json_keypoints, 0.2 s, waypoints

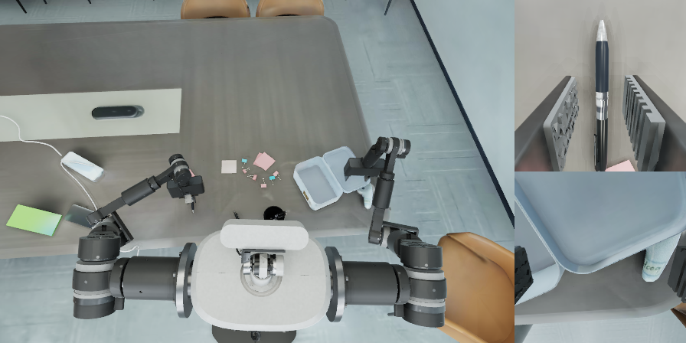R 489 -422 150, 3 0 -100, 0 -100 0, 80. L 407 305 47, -17 -4 -99, -20 98 -1, 27. Camera -109 20 1345, 46 -1 -89, 2 -100 2
{"right": {"points": [485.9, -422.8, 269.5, 488.7, -372.3, 149.8, 489.1, -472.3, 149.3]}, "left": {"points": [426.7, 310.3, 164.9, 401.9, 328.3, 46.5, 411.5, 282.2, 46.9]}}

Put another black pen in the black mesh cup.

{"right": {"points": [485.9, -422.9, 269.4, 488.7, -372.4, 149.7, 489.0, -472.4, 149.3]}, "left": {"points": [425.3, 311.4, 153.5, 400.1, 328.7, 35.1, 409.8, 282.3, 35.7]}}
